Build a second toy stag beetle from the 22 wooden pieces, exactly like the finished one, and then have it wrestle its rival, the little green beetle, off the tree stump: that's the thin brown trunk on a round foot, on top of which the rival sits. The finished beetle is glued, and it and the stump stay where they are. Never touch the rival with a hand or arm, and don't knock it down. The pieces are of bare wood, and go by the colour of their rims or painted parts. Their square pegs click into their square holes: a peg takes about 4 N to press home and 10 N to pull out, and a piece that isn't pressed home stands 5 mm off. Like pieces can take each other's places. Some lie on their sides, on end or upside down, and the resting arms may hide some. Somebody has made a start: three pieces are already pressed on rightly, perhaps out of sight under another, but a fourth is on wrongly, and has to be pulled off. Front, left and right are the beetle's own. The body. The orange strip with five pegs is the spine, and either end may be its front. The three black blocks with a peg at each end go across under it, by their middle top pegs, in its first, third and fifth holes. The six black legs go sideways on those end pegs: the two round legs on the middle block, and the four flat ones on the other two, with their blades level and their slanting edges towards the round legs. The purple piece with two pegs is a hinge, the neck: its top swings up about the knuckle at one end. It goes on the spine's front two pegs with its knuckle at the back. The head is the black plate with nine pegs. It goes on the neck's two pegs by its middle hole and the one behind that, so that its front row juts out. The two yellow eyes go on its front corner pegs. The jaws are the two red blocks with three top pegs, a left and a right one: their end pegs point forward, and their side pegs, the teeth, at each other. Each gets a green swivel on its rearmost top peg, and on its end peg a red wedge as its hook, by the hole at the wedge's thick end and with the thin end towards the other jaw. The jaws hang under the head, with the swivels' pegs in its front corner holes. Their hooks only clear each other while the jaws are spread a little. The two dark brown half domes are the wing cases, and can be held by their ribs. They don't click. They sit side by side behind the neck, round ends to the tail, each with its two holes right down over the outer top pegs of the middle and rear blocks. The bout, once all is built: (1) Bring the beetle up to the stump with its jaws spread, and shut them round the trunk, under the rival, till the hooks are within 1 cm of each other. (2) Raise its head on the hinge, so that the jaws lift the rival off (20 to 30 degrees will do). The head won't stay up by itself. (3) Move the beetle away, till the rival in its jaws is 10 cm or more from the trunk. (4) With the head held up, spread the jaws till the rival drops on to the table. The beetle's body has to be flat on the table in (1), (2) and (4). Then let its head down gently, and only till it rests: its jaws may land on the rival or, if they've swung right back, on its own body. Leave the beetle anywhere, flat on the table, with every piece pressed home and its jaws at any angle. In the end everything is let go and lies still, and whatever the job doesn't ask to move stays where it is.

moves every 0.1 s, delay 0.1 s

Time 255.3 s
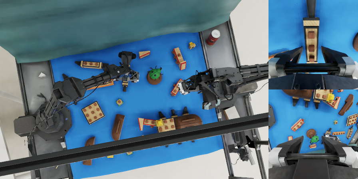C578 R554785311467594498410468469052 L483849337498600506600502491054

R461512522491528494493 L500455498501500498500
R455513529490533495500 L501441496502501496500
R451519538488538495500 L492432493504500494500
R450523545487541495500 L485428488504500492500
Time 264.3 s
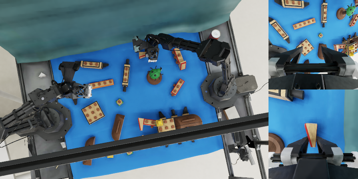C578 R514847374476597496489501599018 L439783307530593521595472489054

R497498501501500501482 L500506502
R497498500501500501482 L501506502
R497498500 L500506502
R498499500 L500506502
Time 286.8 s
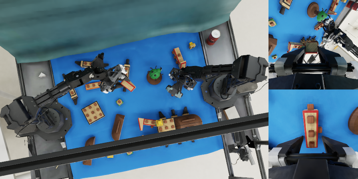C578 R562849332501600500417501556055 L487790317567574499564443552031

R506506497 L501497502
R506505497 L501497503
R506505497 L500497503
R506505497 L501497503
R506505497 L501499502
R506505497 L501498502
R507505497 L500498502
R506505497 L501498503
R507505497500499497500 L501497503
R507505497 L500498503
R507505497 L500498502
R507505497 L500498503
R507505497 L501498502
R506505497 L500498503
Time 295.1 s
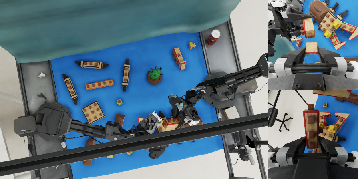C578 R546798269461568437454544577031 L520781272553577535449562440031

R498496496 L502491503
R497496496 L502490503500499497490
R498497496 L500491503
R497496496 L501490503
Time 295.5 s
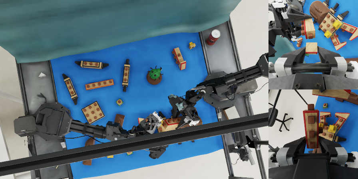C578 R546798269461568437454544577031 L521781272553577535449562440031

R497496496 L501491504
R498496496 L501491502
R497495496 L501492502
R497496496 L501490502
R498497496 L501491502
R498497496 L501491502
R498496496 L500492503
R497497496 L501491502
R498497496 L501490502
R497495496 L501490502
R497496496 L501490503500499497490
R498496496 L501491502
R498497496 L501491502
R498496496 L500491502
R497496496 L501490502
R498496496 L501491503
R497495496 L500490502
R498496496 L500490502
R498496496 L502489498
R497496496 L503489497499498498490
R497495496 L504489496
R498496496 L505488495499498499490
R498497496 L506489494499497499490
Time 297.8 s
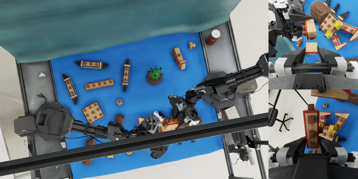C578 R546798269461568437454545577031 L522780272552578535450561439031

R497496496 L505488494
R498496496 L505492495
R497497496 L506494496499499497490
R497496496 L505493498499500497490
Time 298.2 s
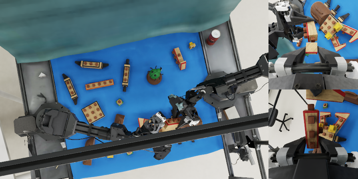C578 R546798269461568437454545577031 L524780271551578536450561438031

R497496496 L504493499499499497490
R497496497 L505492500499499497490
R497496496 L504491497500500496490
R498497496 L502491494500500497490
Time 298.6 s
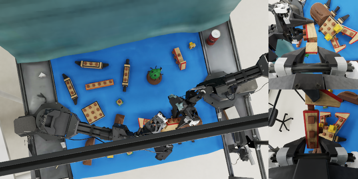C578 R546798269462568437454545577031 L525781270551579536450560438031

R498496496 L501492495500499497490
R497497497 L501493494500499497490
R497495496 L501493492
R497497497 L502492489499500497490
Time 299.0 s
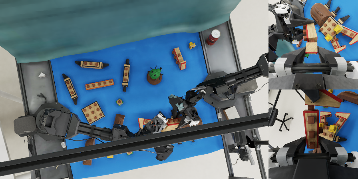C578 R546798268462568437453545576031 L526781270551578536451561438031

R496496497 L502495487
R496496498 L502493488
R496496498 L501494487
R495496499 L502495485
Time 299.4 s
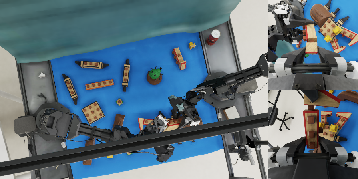C578 R546798268463568437453545576031 L526781268551578537451561437031

R494496499 L501495485
R494496499 L501495488501499498490
R494495500 L501494489502497497490
R494495500 L500494490503496497490
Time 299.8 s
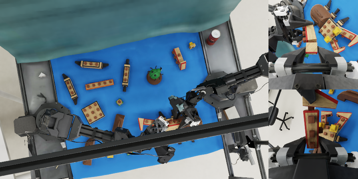C578 R547798268463568437453545576031 L527781267550577539452562438031

R494494499 L500494491503496497490
R494496499 L501493491502496497490
R494496500 L501496493502496497490
R494496500 L501495494503495497490
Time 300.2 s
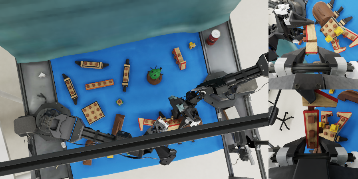C578 R547798268463568437452545576031 L527782267549575545456565438031

R494496500 L501494495503495497490
R494495500 L501494496503495497490
R494495500 L500495498503495497490
R494495500 L501496500502496497490
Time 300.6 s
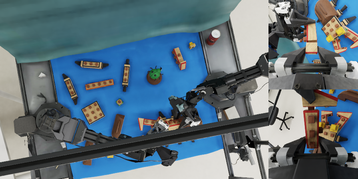C578 R547798268463568437452545576031 L527782267546572551460568439031

R493496500 L501494501500498497490
R493496500 L502497504
R494494499 L503497504
R494496499 L504498505500498498490
R494495499 L505500507
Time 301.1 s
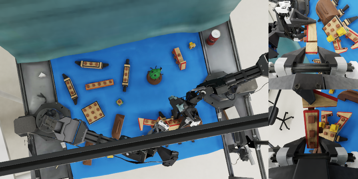C578 R547798268463568437452544576031 L528782267546572553462569439031

R493494500498502501490 L506502508
R493496500498502501490 L506503510500498498490
R493495500498502501490 L507504510500497498490
R492495500498503501490 L506506509500497498490
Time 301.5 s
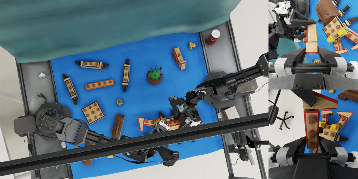C578 R547798268464569437452545576031 L529783267546571553462570439031

R492495500498503501490 L506507510500497498490
R492493500498503502490 L507507509500497499490
R491493500498503502490 L500500500500500500490
R490492500498503502490 L500500500
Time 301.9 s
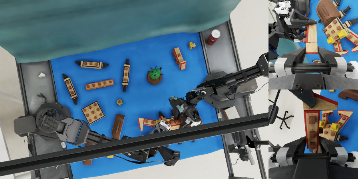C578 R548799268465569437452545575031 L530784267546571554463570439031

R489492500498503502490
R490491501498503502490
R489491501498503502490 L499498502
R489491500498503502490 L498496501
R489492501498503502490 L497494502
R489491501498503502490 L496491503
R489492500498503502490 L495491503500501500490
R490491501498504502490 L494489503
R491491500498503502490 L494488502
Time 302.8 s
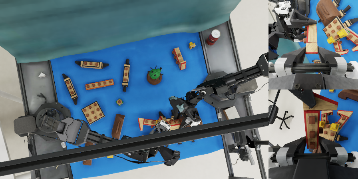C578 R548799268464569437452544576031 L529784267546571554463570439031

R492492499498502501490 L494488503
R493492499498502501490 L493485502
R493492499498502501490 L493484501
R494492498 L492483501499500497490
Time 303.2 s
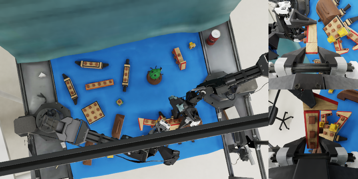C578 R547799268463569437453544576031 L529784268546571553462570440031

R494493498 L491481501499501497490
R495493497 L491480501499500497490
R496493497 L491479499499501497490
R496494497 L489478499499501497490
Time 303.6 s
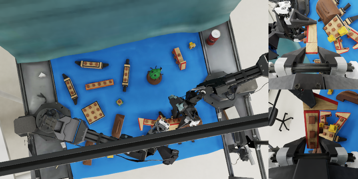C578 R546798268462568437453544577031 L528783268546571553461570440031

R497495497 L488476501499500497490
R498496496 L490476500499500497490
R499497496 L491478498499500497490
R499497496 L492479499499500497490
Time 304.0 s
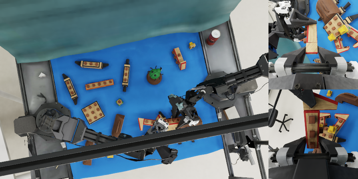C578 R545798269460567438454544577031 L527782269546572552460569440031

R500498496 L492478500499499496490
R500498496 L493480499500499496490
R500498496 L493479499500500496490
R499498496 L492479498499500496490
R499498496 L493479499499499496490
R500497496 L493479499499500496490
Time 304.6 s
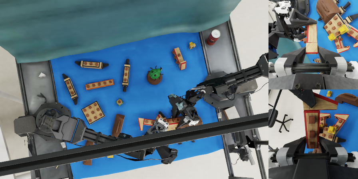C578 R545797269460567438454544577031 L527782269546572552460569440031

R500498496 L493480498499499496490
R500498496 L493479499499499496490
R501498496 L493479499499499496490
R500498495 L493480498499500496490
R501501497 L496488499500500498490
R502507498 L499496501500499499490
R501504498 L499495501
R501505498 L498494501
R502504497 L498493500500500498525
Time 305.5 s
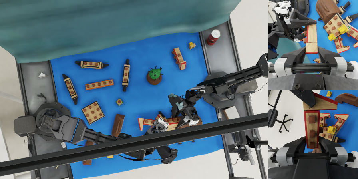C578 R545798269460567437453544577031 L527782269546572552460569440031

R501504497 L498493500500500499525
R501504497 L499494500500500499521
R502504497 L498492500500499498505
R502503497 L498491501
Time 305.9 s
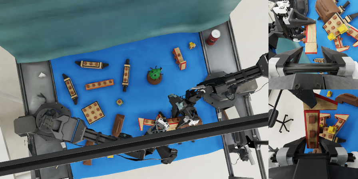C578 R545798269460567437453544577031 L526783269545572552459569440054

R502504497 L498491500
R502504497 L499490501
R501504497 L499491501
R501503497 L498491500
R501503498 L499491500
R501503497 L498490500
R501503497 L498492500
R501504497 L499491501
R501503497 L499491501
R501503498 L499491500
R501503498 L494481496
R501503498 L489471491
R493503499498506491490 L479462485498501498500
R486503499497511483490 L470455481497502498500
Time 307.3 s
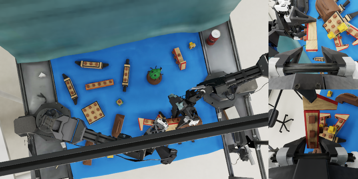C578 R545798269461567437455546577031 L525781268544573553459568440055

R475502501495518477490 L452457484490503499500
R468502503495522475490 L436464492485504500500
R463506508496528473490 L424477498482504502500
R460509509497530472490 L420486500481503503500
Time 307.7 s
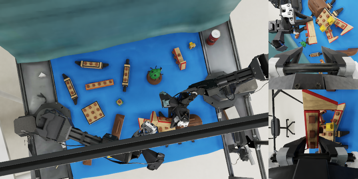C578 R538800269467574442490559580031 L508772262543580541453559434055

R458512513498532473490 L419497502482502503500
R458513515499533474490 L420504500482502503500
R459516519501535475490 L422512499483501503500
R459516520501536477490 L425516498483501503500
